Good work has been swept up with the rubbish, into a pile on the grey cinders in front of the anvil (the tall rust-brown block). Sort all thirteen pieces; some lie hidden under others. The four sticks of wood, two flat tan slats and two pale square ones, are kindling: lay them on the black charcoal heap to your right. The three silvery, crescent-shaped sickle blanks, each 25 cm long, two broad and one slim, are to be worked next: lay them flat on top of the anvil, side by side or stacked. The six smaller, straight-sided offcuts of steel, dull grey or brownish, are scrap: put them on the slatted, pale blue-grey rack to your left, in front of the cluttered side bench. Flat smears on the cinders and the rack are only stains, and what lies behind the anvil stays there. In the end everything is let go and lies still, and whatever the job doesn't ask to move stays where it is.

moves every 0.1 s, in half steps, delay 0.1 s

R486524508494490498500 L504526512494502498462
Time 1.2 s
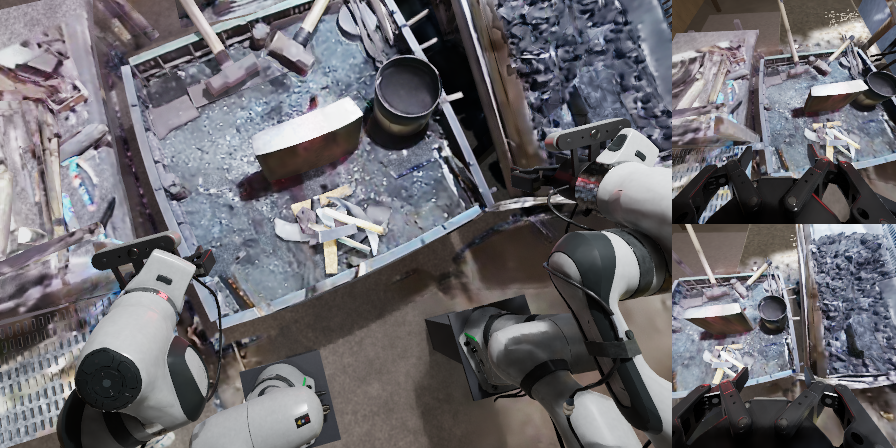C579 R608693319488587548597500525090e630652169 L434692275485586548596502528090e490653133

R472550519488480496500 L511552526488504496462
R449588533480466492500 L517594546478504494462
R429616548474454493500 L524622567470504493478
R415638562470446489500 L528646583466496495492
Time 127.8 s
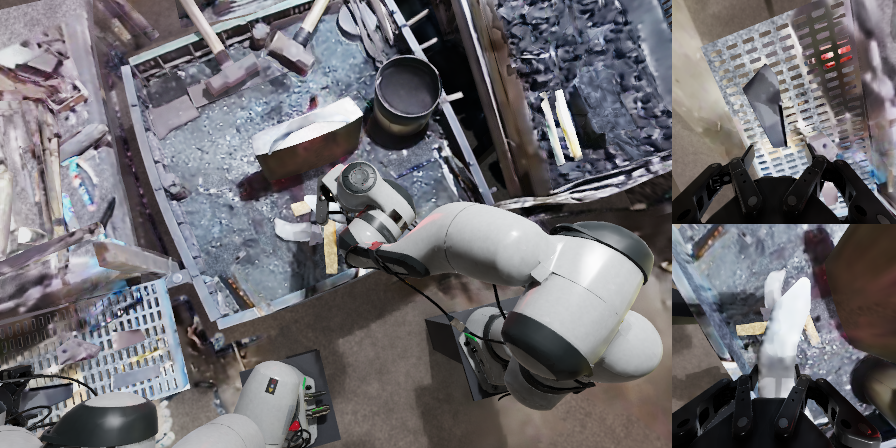C579 R520775312499600501503499600058e589633252 L338752200501600498503502600084e443630196

R463378539498480496490 L684472568504568502500
R453400563498480496490 L678472566504568504500
R446418585498480496490 L675470564504568504500
R440450605498480496490 L671470564502566504500
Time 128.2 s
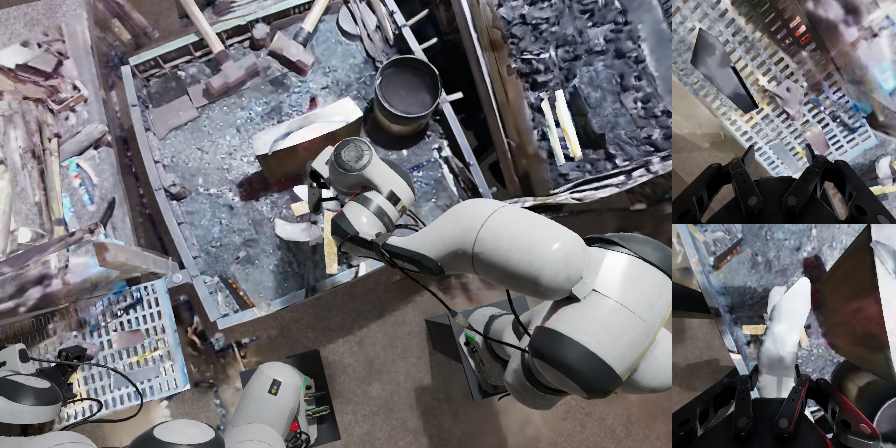C579 R515756317498600501493499600058e594630249 L364750211502600499536501593084e465625190

R435476619498480494490 L671468562502566504500
R431504628496482494490 L669472564502566504500
R425522632496484494490 L670474566502566502500
R425530630496484494490 L664480570500568502500
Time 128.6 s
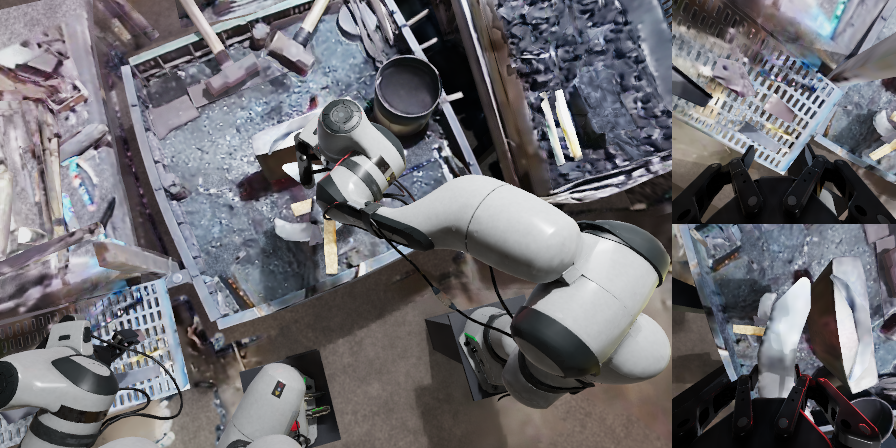C579 R510748333498600502483497599058e590633255 L389747223501600499565500576084e485626180

R423530626494484494490 L660486574500568502500e596556392
R427524616494484494490 L650494585502568502500e562552397
R428520608494486496490 L644502591502568502500
R432518598494488498490 L630514599502568500500
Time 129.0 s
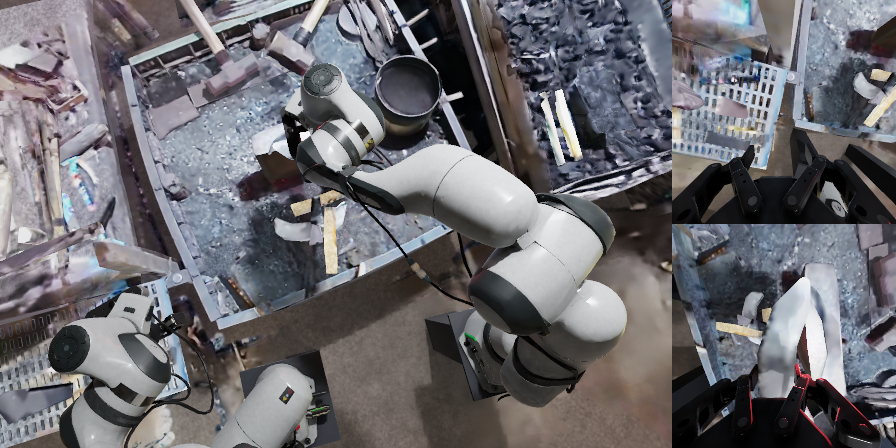C579 R503750351499600502476498597058e580643266 L412747235500600498587501549084e497632168

R436520589494488498490 L620522607502566498500
R442524575494490498490 L599534612504562496500
R443530565496490498490 L579542614504558496500
R449538549496492498490 L556550607502550494500
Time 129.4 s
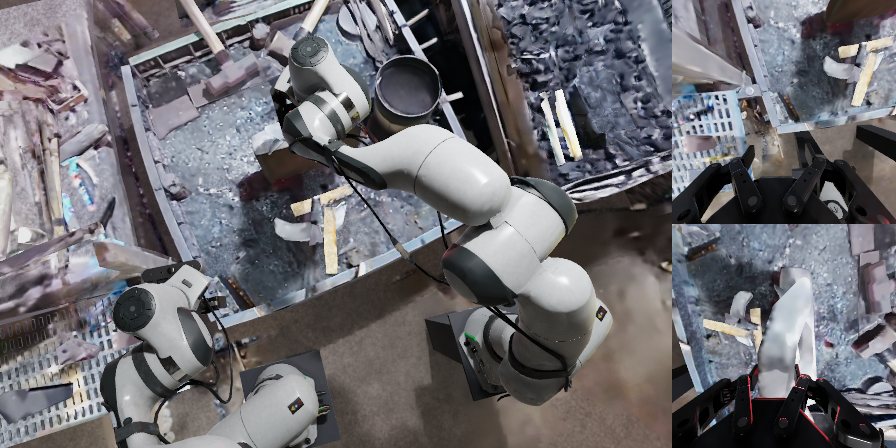C579 R497751364499600502471498596058e575653275 L429751250497600499598503517084e493633161

R455542537496492498490 L542556601498544492500
R462544523494494498490 L528552587496534492500
R470544513494496498490 L518544582496528492500
R474540505494496498490 L512534572496522492500
